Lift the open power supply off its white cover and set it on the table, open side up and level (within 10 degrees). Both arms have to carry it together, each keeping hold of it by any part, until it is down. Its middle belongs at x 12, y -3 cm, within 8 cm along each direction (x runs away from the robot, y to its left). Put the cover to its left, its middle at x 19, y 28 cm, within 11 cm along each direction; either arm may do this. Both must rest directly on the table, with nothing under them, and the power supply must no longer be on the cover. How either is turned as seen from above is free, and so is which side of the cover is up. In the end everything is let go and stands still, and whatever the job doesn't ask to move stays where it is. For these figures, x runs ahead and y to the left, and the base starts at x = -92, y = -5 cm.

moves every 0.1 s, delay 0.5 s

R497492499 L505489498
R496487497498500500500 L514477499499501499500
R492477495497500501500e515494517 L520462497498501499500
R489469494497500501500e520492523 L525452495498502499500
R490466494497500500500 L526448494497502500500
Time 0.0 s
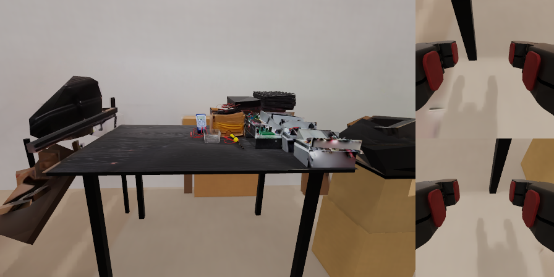C516 R607694393504566575600496498106e613639245 L397714396500566575600501499106e391641245 E500517

R489466494496500501500 L527448494497502500500
R489466495496501501500e509487533 L528447494498501499500
R487465495497501501500e511484535 L526448494497501499500
R490465494497500500500 L526448494497502499500
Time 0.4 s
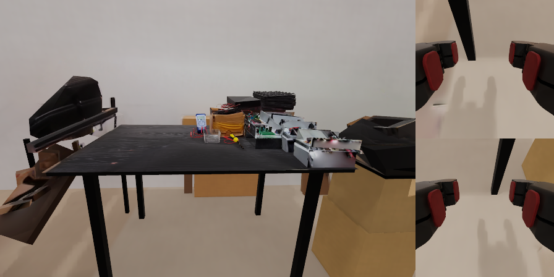C516 R604684391503568573600496499106e615637250 L401701394500569573600502498106e392641247 E500517

R489465494497500501500 L527446494498502499500e523471528
R488464495e499463514 L528446494498502499500e542460516
R486462496497500501500e500458512 L528444494e556450507
R487462496e494459511 L530446494500502498500e540451505
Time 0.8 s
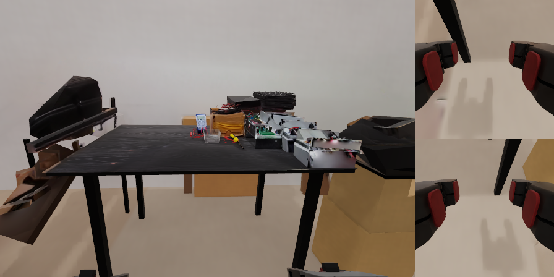C516 R598669389502571570600498500106e618632262 L410681390501572569600502497106e400638257 E500517

R486461497e490462507 L531446494500503498500e513456510
R484460497e489464504 L532446495501503499500e504459509
R484459497501500501500e488465503 L532447496502503499500e504460507
R482458499e485471508 L533449496502503499500e504466514
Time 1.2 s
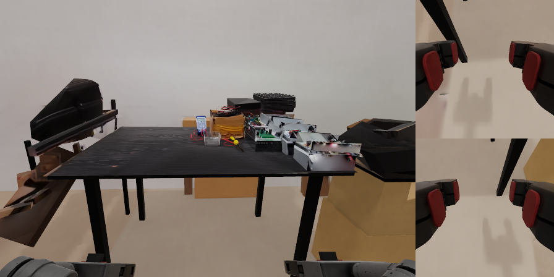C517 R592658391501574568600498500106e617627276 L419665391502575566600502495106e415632272 E500517

R482458500502500501500e480476516 L535449496502503499500e502470523
R481457500503500501500 L536449497502503499500
R481459500503500500500 L536451498503504499500
R481458500503500500500 L538451498503504499500e500471536
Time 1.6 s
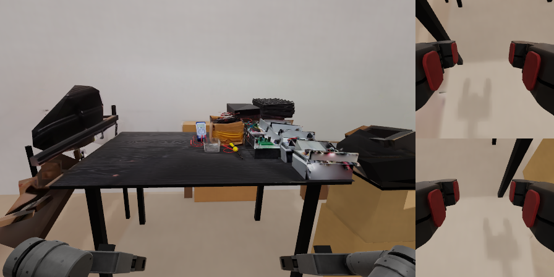C517 R586651387500574568600499501106e614623280 L432655385504576565600501493106e424627275 E500517

R480457501503500500500 L539452498503503499500e500466537
R480457501504500501500 L538452498503503500500
R480457501504500501500 L538452497503504500500
R480458501504500500500 L538451497503504499500
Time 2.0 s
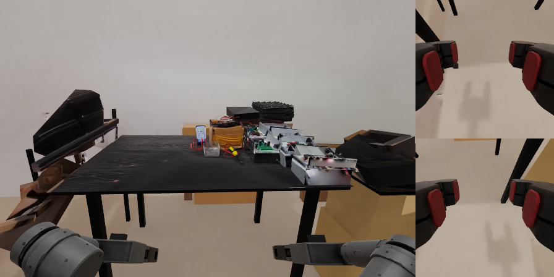C516 R577639389500571570600499500106e605619289 L443641386507574567599501489106e424621288 E500517

R479457501504500500500 L538451497504504499500
R479457502504500500500 L538452498504503500500
R480457504504500500500 L538452499503503500500e499443525
R480456506504500500500 L537451502503503499500e498441521
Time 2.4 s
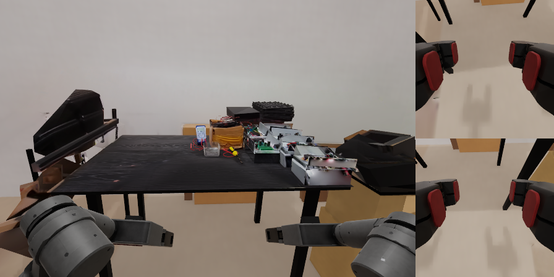C516 R569621389499567575600500501106e597609298 L458623385510572569599500486106e425607301 E500517

R480456508504500501500 L537451504503503498500
R481456513504500501500e463477500 L535451509503502497500
R482456517504500500500e461480493 L534452513503501497500
R484459524505501500500 L530455521503500495500
